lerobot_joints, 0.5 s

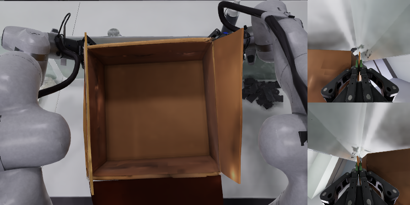R joints 8 13 -15 -110 70 110 39, 643 -167 318, 21 84 -51, -92 0 -39, 7. L joints -27 16 41 -111 -72 104 -31, 635 214 296, 22 -81 -55, 93 0 37, 9. Camera 1 1 1067, 48 1 -88, 0 -100 -1
{"right_j1.pos": 8.2, "right_j2.pos": 13.3, "right_j3.pos": -14.6, "right_j4.pos": -109.9, "right_j5.pos": 70.0, "right_j6.pos": 110.5, "right_j7.pos": 38.7, "right_grip.pos": 7, "left_j1.pos": -27.4, "left_j2.pos": 16.4, "left_j3.pos": 40.6, "left_j4.pos": -111.1, "left_j5.pos": -72.2, "left_j6.pos": 104.4, "left_j7.pos": -31.2, "left_grip.pos": 10}

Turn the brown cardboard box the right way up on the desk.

{"right_j1.pos": 8.5, "right_j2.pos": 20.5, "right_j3.pos": -15.0, "right_j4.pos": -107.9, "right_j5.pos": 64.9, "right_j6.pos": 109.8, "right_j7.pos": 45.0, "right_grip.pos": 0, "left_j1.pos": -27.0, "left_j2.pos": 22.0, "left_j3.pos": 39.8, "left_j4.pos": -111.6, "left_j5.pos": -71.6, "left_j6.pos": 103.8, "left_j7.pos": -37.1, "left_grip.pos": 0}
